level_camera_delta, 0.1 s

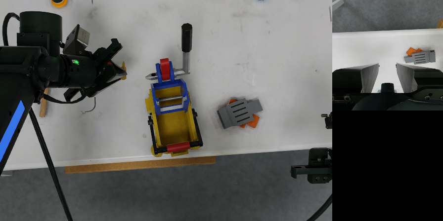R 289 606 63, -1 91 42, -100 0 -2, 32. L -92 626 226, 61 76 24, -67 65 -36, 12. Camera 759, 0 97 24, 100 0 0

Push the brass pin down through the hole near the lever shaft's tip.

R500500500500500500501 L515485502468476483488
